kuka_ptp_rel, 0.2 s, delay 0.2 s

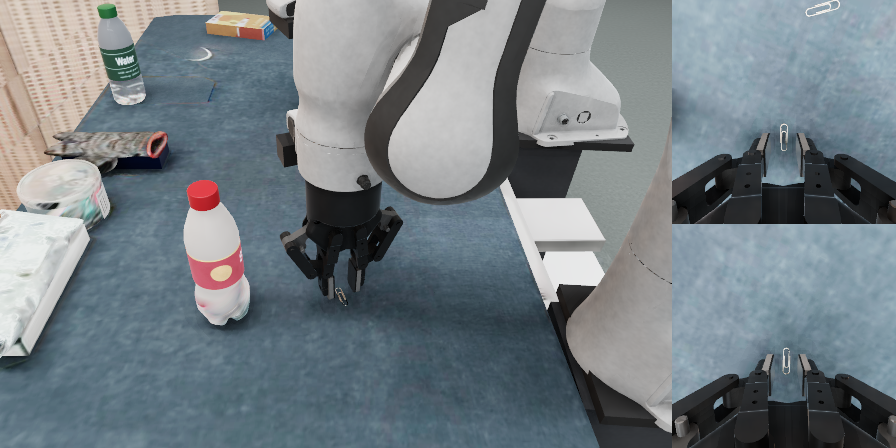R joints 7 8 -8 -159 4 167 -79, 377 -263 31, 0 0 -100, 48 -87 0, 22. L joints -4 2 -5 -169 1 172 10, 318 194 31, 0 0 -100, -91 -42 0, 24. Camera 298 615 468, 5 -76 -64, -100 -7 0

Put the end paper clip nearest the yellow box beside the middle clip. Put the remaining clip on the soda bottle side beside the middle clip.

R: PTP_REL {A1 -0.11, A2 0.85, A3 0.26, A4 -0.05, A5 0.68, A6 0.88, A7 -0.51}
L: PTP_REL {A1 -0.11, A2 1.08, A3 0.30, A4 0.07, A5 0.93, A6 0.95, A7 -0.72}
